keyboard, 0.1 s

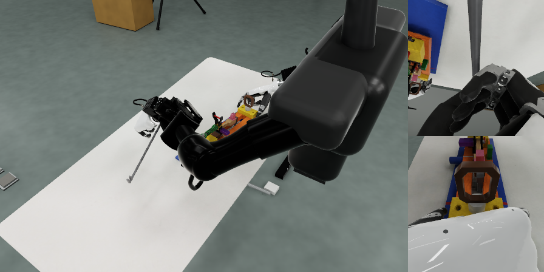R 183 798 1091, -56 52 -65, -76 0 66, 87, tips -34 88 226, -23 191 198, -40 120 158, -60 125 150, -80 130 142. L -155 717 908, 34 64 69, -93 13 33, 17, tips 36 128 221, 32 162 207, 41 123 159, 61 128 151, 82 134 144. Camera 841, 0 65 76, 100 0 0

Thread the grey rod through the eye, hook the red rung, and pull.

R> z6 L> d14 r13 w6 i3 e1 l5 x17
